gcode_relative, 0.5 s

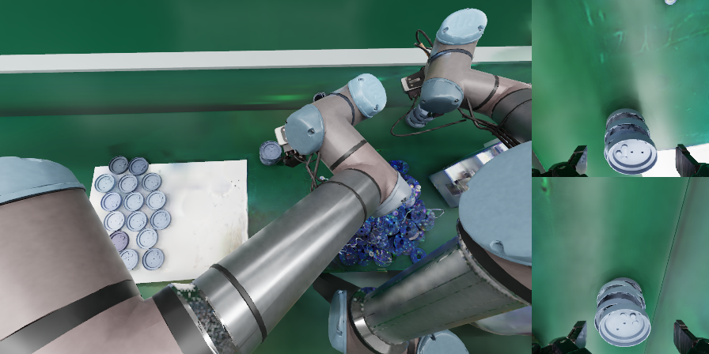R 655 -513 106, 4 -43 -90, 100 10 0, 88. L 509 -34 108, 9 41 -91, -98 20 0, 87. Camera 233 38 723, 28 -2 -96, -3 -100 1

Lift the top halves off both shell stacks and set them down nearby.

T1 G91 G1 X-4.7 Y-4.1 Z-20.6 A-2.3 B-0.2 C-3.3 S87.6
T2 G91 G1 X3.0 Y7.1 Z-21.1 A2.2 B-0.7 C1.8 S87.2
